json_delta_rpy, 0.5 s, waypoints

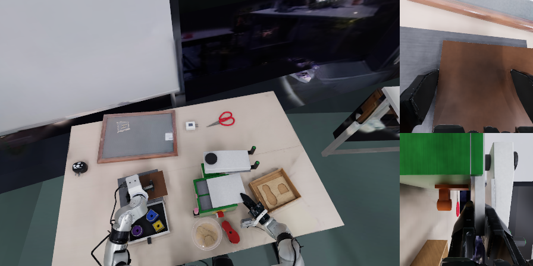R 338 -181 82, 74 67 -2, 2 1 100, 8. L 370 242 91, 71 16 -69, 34 -93 13, 81. Camera 73 -4 1067, 50 1 -87, 3 -100 1

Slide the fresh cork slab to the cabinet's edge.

{"right": {"position": {"x": -2.2, "y": 7.9, "z": 0.0}, "rotation": {"roll": -0.2, "pitch": 0.0, "yaw": 0.0}, "grip": 0.00}, "left": {"position": {"x": 2.6, "y": -21.9, "z": -2.0}, "rotation": {"roll": -0.6, "pitch": 0.5, "yaw": -1.6}, "grip": 1.00}}
